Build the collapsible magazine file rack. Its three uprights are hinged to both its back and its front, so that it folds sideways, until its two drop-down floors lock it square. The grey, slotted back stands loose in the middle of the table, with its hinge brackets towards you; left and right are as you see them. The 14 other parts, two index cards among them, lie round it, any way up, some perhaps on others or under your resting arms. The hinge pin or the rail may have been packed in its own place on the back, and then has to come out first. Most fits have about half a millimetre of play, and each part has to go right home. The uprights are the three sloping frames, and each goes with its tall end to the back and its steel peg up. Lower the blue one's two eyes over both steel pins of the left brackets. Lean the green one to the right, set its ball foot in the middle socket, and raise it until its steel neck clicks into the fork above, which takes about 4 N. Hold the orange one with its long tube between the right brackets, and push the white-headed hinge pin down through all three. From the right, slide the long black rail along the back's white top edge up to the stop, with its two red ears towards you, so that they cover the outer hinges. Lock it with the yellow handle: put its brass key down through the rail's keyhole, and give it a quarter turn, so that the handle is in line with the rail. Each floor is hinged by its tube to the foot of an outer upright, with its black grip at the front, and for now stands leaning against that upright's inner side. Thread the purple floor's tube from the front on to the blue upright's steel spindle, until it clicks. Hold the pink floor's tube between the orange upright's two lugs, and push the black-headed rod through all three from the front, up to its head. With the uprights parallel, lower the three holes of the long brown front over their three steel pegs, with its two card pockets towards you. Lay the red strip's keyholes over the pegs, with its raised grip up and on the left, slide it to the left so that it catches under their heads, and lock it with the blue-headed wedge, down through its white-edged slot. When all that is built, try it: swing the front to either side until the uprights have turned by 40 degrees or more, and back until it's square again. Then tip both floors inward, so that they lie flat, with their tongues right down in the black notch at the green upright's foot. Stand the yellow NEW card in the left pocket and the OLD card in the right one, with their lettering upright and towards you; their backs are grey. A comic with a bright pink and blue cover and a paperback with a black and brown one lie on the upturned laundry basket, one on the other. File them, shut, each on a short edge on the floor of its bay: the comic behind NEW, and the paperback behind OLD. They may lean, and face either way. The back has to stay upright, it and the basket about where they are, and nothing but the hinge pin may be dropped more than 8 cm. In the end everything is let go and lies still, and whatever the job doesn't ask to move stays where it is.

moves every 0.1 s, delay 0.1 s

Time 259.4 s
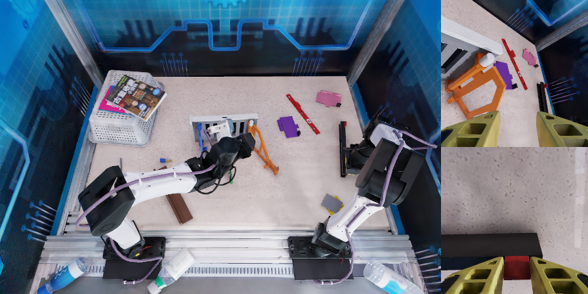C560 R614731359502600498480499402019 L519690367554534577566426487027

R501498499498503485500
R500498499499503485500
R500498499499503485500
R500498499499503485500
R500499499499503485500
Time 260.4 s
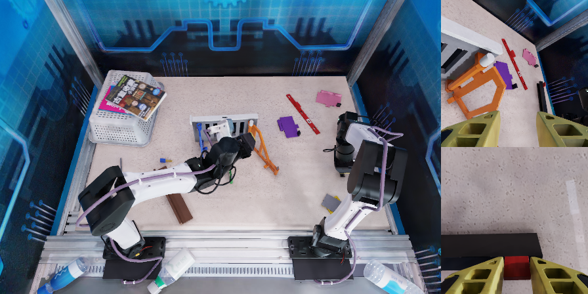C560 R610730360535593492479500402019 L519690367554534577566426487027

R499499499499502486500
R500499499498502485500
R500499499498502485500
R500498498498502485500
R500499498498502485500
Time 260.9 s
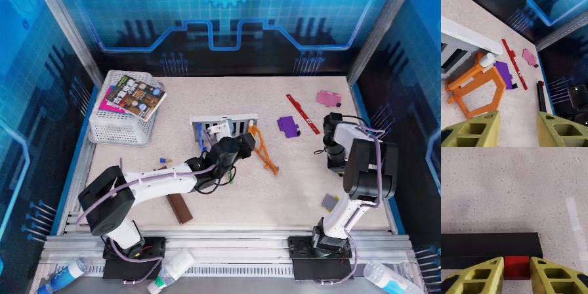C560 R608731360550586490479501402019 L519690367554534577566426487027

R499500498498502486500
R494503499499502490500
R489507501500501494500
R486512501500501498500
R484516501500501501500
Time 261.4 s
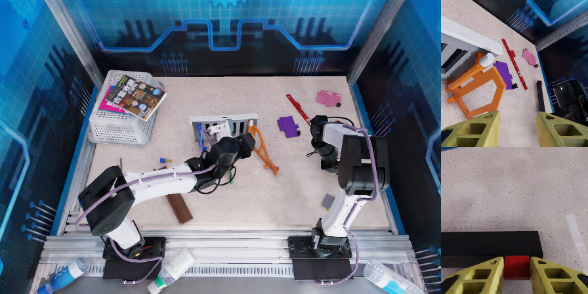C560 R604733361560579489480502402019 L519690367554534577566426487027

R487517501
R490517500500501502500
R493513499
R496509499
R498505498
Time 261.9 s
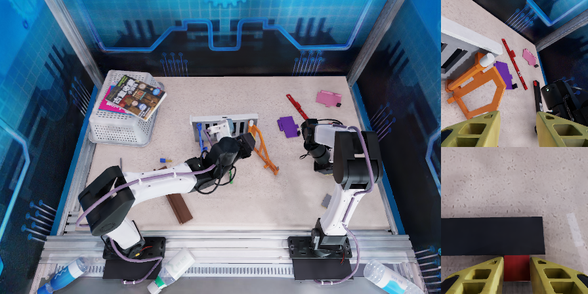C560 R601737362560579489480502402019 L519690367554534577566426487027

R498504498
R498504498
R498504498
R498504498
R498503498
R498503498
R498503498
R498503498
R498503498
R498502498
R499502498
R499502498
R499501498
